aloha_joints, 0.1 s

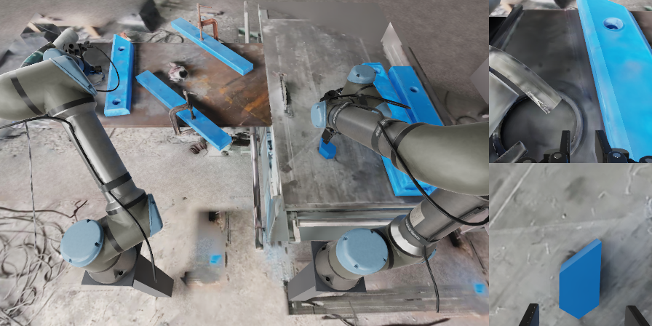R joints -77 -95 -120 -56 90 -27, 472 -400 101, 0 1 -100, 65 -76 0, 76. L joints -56 -138 -81 -13 73 21, 833 671 78, 68 7 -73, 11 -99 1, 26. Camera -188 -46 955, 52 -1 -85, 2 -100 2
[-0.983, -2.406, -1.412, -0.223, 1.272, 0.361, 0.29, -1.344, -1.665, -2.101, -0.971, 1.575, -0.477, 0.87]

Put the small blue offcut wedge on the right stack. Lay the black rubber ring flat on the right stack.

[-0.993, -2.483, -1.334, -0.229, 1.258, 0.385, 0.30, -1.345, -1.717, -2.141, -0.879, 1.575, -0.478, 0.87]
